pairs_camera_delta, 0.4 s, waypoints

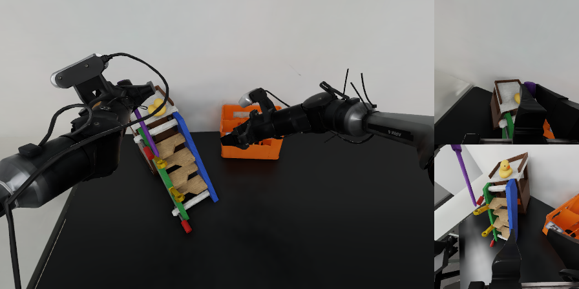R 35 -23 588, -78 20 59, 50 -37 78, 59. L -196 -118 483, -16 -54 83, 94 -35 -5, 18. Camera 628, -4 -65 -76

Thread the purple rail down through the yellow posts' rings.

R: position x=+0 y=+0 z=+0 rotation rx=+0.0 ry=+0.1 rz=+0.0 grip=+1 | L: position x=+2 y=+5 z=-1 rotation rx=+0.5 ry=+0.4 rz=-0.7 grip=-13
